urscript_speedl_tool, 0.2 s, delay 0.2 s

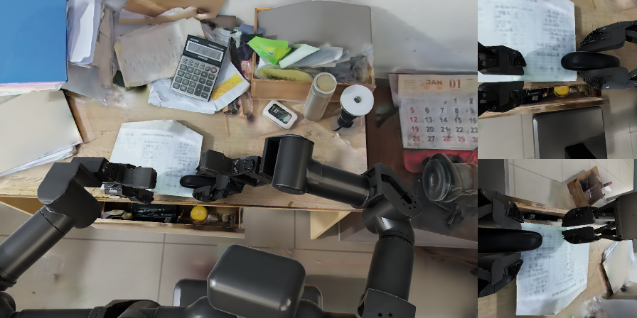R -110 1102 303, -69 72 7, 11 0 99, 38. L -241 1109 285, 36 93 5, -11 9 -99, 10. Camera 1147, 0 95 32, 100 0 0

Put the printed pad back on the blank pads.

speedl(in_tool([-0.008, 0.000, 0.011, 0.02, -0.19, 0.02]), a=5) # right
rq_move(255) # right
speedl(in_tool([-0.003, -0.003, 0.006, 0.00, 0.00, 0.00]), a=5) # left
rq_move(255) # left
